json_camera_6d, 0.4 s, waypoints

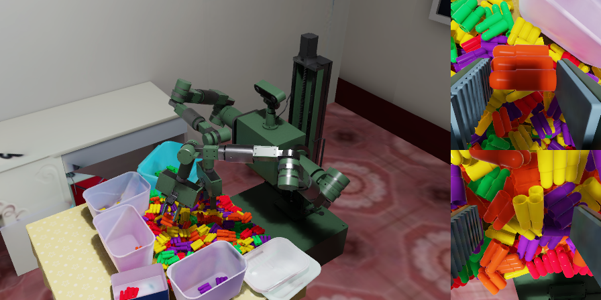R -62 205 1803, 1 85 53, -41 -48 77, 62. L -200 233 1642, -32 85 41, -87 -43 23, 43. Base. Camera 1306, 0 -83 -56
{"right": {"position": [-0.062, 0.205, 1.803], "rotation": [-0.911, 0.229, -0.343, -0.413, -0.479, 0.775], "gripper": 0.062}, "left": {"position": [-0.200, 0.233, 1.642], "rotation": [-0.370, 0.290, -0.883, -0.874, -0.431, 0.225], "gripper": 0.043}, "base": [0.000, 0.000, 0.000]}

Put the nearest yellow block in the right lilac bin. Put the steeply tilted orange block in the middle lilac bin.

{"right": {"position": [-0.057, 0.207, 1.803], "rotation": [-0.871, 0.276, -0.406, -0.489, -0.556, 0.672], "gripper": 0.062}, "left": {"position": [-0.232, 0.229, 1.631], "rotation": [-0.437, 0.253, -0.863, -0.834, -0.474, 0.283], "gripper": 0.029}, "base": [0.000, 0.000, 0.000]}
